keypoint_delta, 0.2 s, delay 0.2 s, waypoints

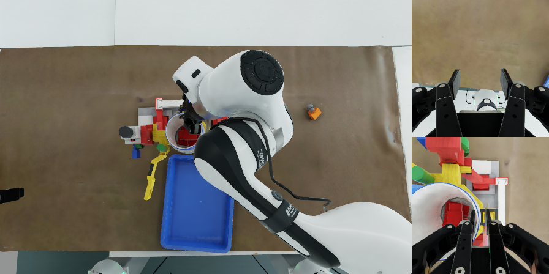R -64 608 138, -42 91 3, -5 -5 100, 18. L -482 550 -75, -1 100 0, 100 1 9, 58. Camera 858, 0 99 12, 100 0 0

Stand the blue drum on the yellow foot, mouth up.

R503501495500500492498498514 L501500500502501500493499500
